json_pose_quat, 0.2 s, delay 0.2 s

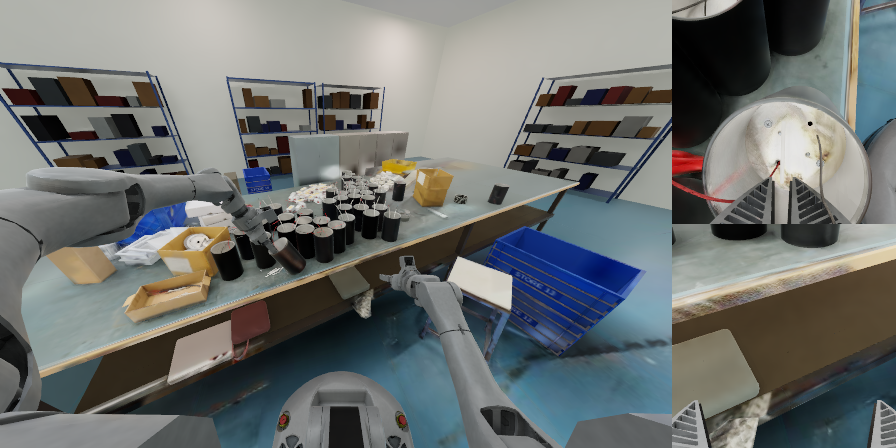R 512 -243 -3, 77 -3 -64, -3 -100 1, 118. L 527 284 124, 21 -31 -93, -83 -55 -1, 10. Base. Camera -114 23 640, 86 0 -50, 0 -100 0
{"right": {"position": [0.512, -0.243, -0.003], "rotation": [0.013, 0.905, -0.011, 0.425], "gripper": 0.118}, "left": {"position": [0.527, 0.284, 0.124], "rotation": [0.088, 0.865, -0.465, 0.170], "gripper": 0.010}, "base": [0.000, 0.000, 0.000]}

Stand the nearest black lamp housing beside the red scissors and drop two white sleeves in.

{"left": {"position": [0.504, 0.350, 0.070], "rotation": [0.059, 0.912, -0.377, 0.146], "gripper": 0.020}}
